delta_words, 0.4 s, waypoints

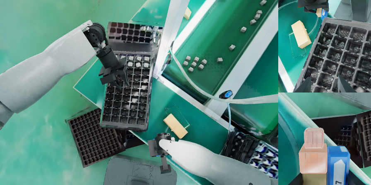R 87 872 -77, 1 99 -15, -99 -1 -16, 42. L -64 673 174, 40 66 -63, -92 32 -25, 30. Camera 918, -1 98 21, 100 1 0

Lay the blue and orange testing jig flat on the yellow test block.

R right 66 up 38 away 74 tipaway 2 cw 14 tipright 1 close 11 L right 0 tipaway 0 open 1
